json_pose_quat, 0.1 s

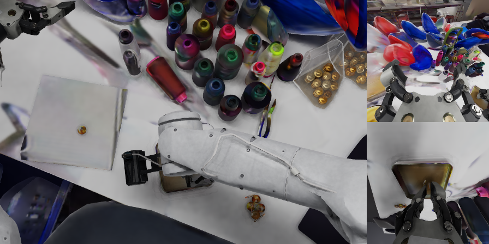R 291 26 22, 0 0 -100, 88 48 0, 9. L 462 336 321, 93 -28 -25, -28 -96 3, 120. Camera 199 -6 1025, 16 6 -98, 34 -94 0
{"right": {"position": [0.291, 0.026, 0.022], "rotation": [0.001, -0.511, -0.859, 0.002], "gripper": 0.009}, "left": {"position": [0.462, 0.336, 0.321], "rotation": [0.100, 0.784, -0.102, 0.604], "gripper": 0.120}}

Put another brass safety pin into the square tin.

{"right": {"position": [0.288, 0.013, 0.040], "rotation": [0.001, -0.504, -0.864, 0.003], "gripper": 0.008}}
